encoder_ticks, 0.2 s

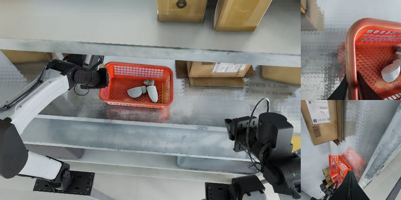R joints 15 28 39 -48 -5 91, 199 -243 125, 75 29 -60, -59 -14 -80, 0. L joints -15 84 65 -40 5 -21, 355 201 75, 48 -22 -85, 2 -97 26, 12. Camera -93 -14 739, 50 4 -87, 8 -100 0
2215,2371,2491,1503,1990,3078,0,1878,3009,2793,1596,2106,1808,12

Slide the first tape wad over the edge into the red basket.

2215,2371,2491,1503,1990,3078,0,1889,3034,2787,1630,2135,1822,0
